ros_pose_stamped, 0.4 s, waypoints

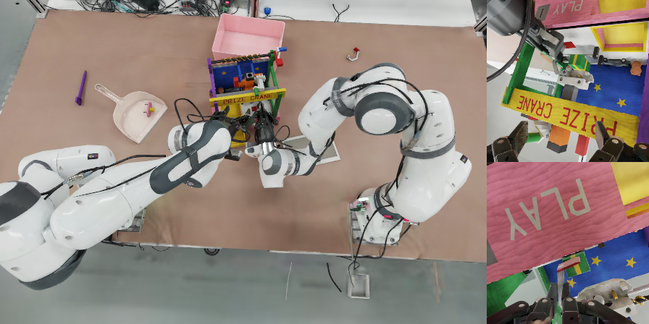R 369 -37 135, 98 17 4, -18 93 33, 7. L 274 49 264, 88 -33 -34, 24 93 -27, 75. Camera -207 10 1090, 32 1 -95, 5 -100 1
right_pose: {position: {x: 0.3690, y: -0.0368, z: 0.1345}, orientation: {x: 0.055, y: 0.692, z: 0.182, w: 0.697}}
right_gripper: {position: 0.0070}
left_pose: {position: {x: 0.2744, y: 0.0491, z: 0.2642}, orientation: {x: 0.028, y: 0.817, z: -0.181, w: 0.547}}
left_gripper: {position: 0.0752}

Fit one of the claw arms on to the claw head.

right_pose: {position: {x: 0.3762, y: -0.0360, z: 0.1335}, orientation: {x: 0.056, y: 0.692, z: 0.182, w: 0.697}}
right_gripper: {position: 0.0000}
left_pose: {position: {x: 0.2743, y: 0.0493, z: 0.2642}, orientation: {x: 0.028, y: 0.817, z: -0.181, w: 0.547}}
left_gripper: {position: 0.0756}
